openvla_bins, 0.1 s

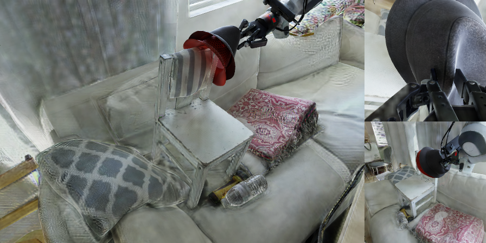R 211 -297 857, -82 57 -7, -56 -76 35, 29. Camera 865, -5 -73 -68

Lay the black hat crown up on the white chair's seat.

130 126 128 128 128 128 2
